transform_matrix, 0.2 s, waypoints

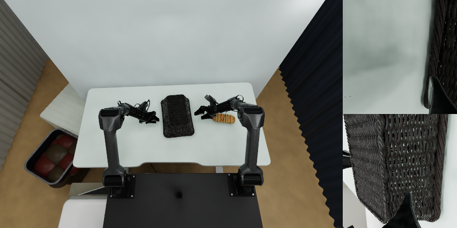R 417 -131 78, -3 76 -65, 3 -65 -76, 69. L 396 147 56, 4 -71 -71, 7 -70 71, 23. Camera -145 36 1144, 47 1 -88, -1 -100 -1
right matrix: 0.999 0.026 -0.028 0.417 0.038 -0.646 0.763 -0.131 0.001 -0.763 -0.646 0.078; gripper: 0.069
left matrix: 0.996 0.073 0.043 0.396 0.082 -0.703 -0.707 0.147 -0.022 0.708 -0.706 0.056; gripper: 0.023

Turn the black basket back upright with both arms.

right matrix: 0.999 0.041 -0.024 0.419 0.045 -0.646 0.762 -0.110 0.016 -0.762 -0.647 0.054; gripper: 0.068
left matrix: 0.997 0.065 0.040 0.396 0.074 -0.701 -0.709 0.126 -0.018 0.710 -0.704 0.032; gripper: 0.022
